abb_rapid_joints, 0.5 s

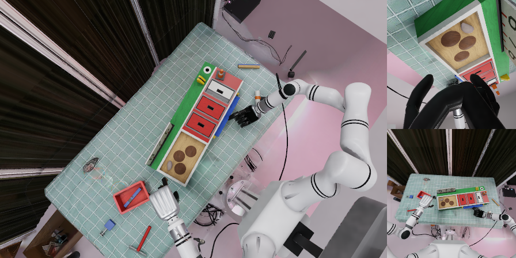R joints 16 -81 48 -70 123 44 -89, 362 -241 59, 78 63 2, 1 2 -100, 28, tips -22 92 120, -43 114 150, -31 77 82, -45 76 74, -65 69 67. L joints -58 -65 11 -133 48 86 35, 370 157 215, 8 -60 -80, 92 -27 29, 52, tips 23 89 127, 46 130 146, 39 79 96, 49 70 65, 58 73 48. Camera 351 26 1123, 10 -11 -99, -77 -63 -1
T_ROB_R: MoveAbsJ [16.0,-80.7,48.1,-70.4,123.0,43.8,-88.7], vmax, fine, tool0;
T_ROB_R: g_MoveTo 28.1;
T_ROB_R: Set_thumb [-21.9,92.0,120.5];
T_ROB_R: Set_index [-43.1,113.9,150.0];
T_ROB_R: Set_middle [-30.6,76.6,82.2];
T_ROB_R: Set_ring [-44.6,76.2,73.8];
T_ROB_R: Set_little [-64.6,69.5,67.2];
T_ROB_L: MoveAbsJ [-57.7,-65.1,11.3,-132.9,48.2,85.7,35.0], vmax, fine, tool0;
T_ROB_L: g_MoveTo 51.6;
T_ROB_L: Set_thumb [23.0,88.5,126.7];
T_ROB_L: Set_index [45.7,129.5,146.3];
T_ROB_L: Set_middle [39.4,79.5,95.5];
T_ROB_L: Set_ring [49.2,69.5,64.9];
T_ROB_L: Set_little [58.3,73.3,48.3];

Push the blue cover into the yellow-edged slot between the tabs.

T_ROB_R: MoveAbsJ [12.7,-79.7,48.0,-73.3,122.5,42.5,-89.8], vmax, fine, tool0;
T_ROB_R: g_MoveTo 0.0;
T_ROB_R: Set_thumb [-17.5,95.9,109.8];
T_ROB_R: Set_index [-40.0,96.1,141.9];
T_ROB_L: g_MoveTo 48.9;
T_ROB_L: Set_thumb [23.1,88.3,126.9];
T_ROB_L: Set_index [45.7,129.8,146.3];
T_ROB_L: Set_ring [49.1,69.5,64.8];
